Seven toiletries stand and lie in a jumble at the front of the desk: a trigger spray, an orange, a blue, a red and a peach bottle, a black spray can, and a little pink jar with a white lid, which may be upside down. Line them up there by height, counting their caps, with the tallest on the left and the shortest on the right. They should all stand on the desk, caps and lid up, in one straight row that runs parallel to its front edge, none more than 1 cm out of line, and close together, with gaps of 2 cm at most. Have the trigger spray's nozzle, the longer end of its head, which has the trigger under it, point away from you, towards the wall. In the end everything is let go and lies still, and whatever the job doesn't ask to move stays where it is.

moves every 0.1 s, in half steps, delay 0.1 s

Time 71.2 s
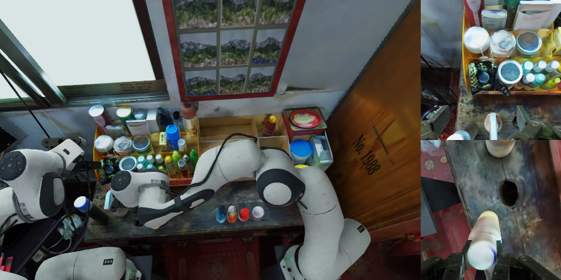C556 R433758324502600500519500598035e548656325 L385700353498589545600499507088e411651205

R504496503
R504498503
hold
R506484501
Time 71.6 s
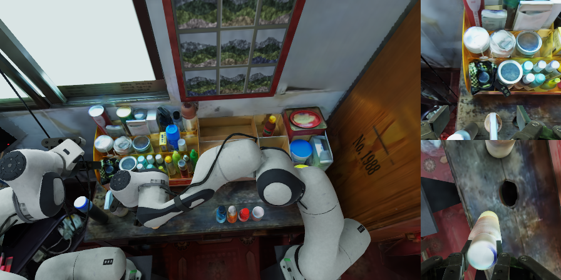C556 R433758324502600500520500598035e548656325 L385700353498589545600499507088e411651205

R510468501500498500490
R536458503500496500490
R564452507500492500490
R593458511502490498490
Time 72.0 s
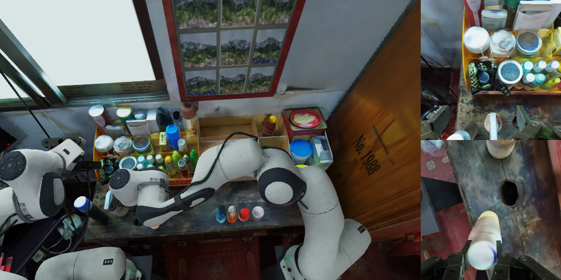C556 R433755323501600499520501598035e550655325 L385700353498589545600499507088e411651205

R618468511502486498490e591404469
R622478507502486498490e591404458
R626486506504484499490
R628490506504484499490
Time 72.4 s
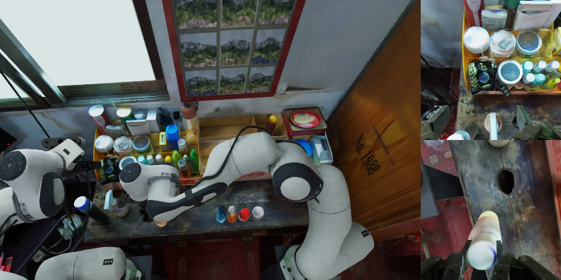C556 R444750325502600498515502599035e559648325 L385700353498589545600499507088e411651205

R631492504504484499490
R602496506504488501490
R604498509504490501490
R606500509504488501490
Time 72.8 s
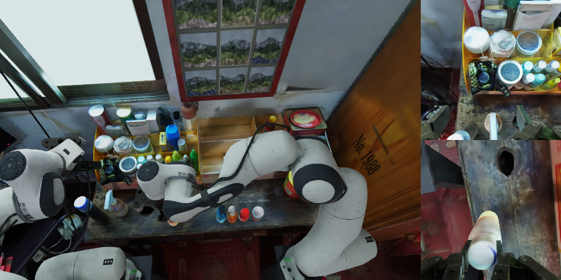C556 R459749326502600498508502600035e571638321 L385700353498589545600499507088e411651205

R616500510504486501490
R595502514506490499490
R600508518510490499490e541436370
R602512519510490499490e522436327
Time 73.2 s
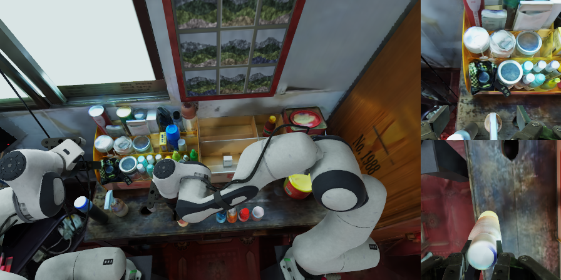C556 R470748325502600496502504600035e579632313 L385700353498589545600499507088e411651205

R602512519510490499490
R612520534517492496490
R614534538517494494490e455478221
R599540530510494497490e444492240
